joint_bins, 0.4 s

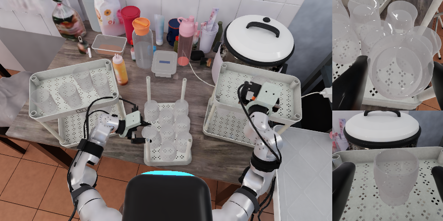R joints -63 -54 -9 2 73 68 -49, 408 -305 354, 92 -34 -18, -35 -93 -3, 77. L joints -54 44 -34 27 -32 17 -74, 336 60 162, 6 -85 -53, -99 -11 7, 58. Camera -4 6 907, 51 -1 -86, 1 -100 2

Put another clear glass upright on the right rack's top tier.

152 148 110 102 136 104 145 255 133 125 149 138 101 138 128 144
